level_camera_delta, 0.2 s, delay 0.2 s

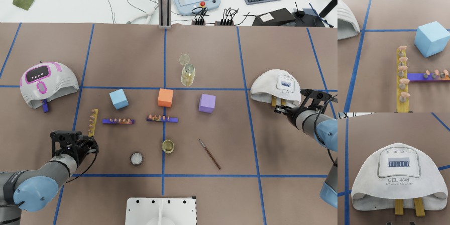R 489 696 279, 17 80 57, 96 0 -29, 27. L -303 722 151, 2 80 60, 100 0 -3, 17. Camera 796, 2 94 35, 100 -2 0

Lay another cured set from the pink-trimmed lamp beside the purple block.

R500500500500500500499 L642496514500569499483
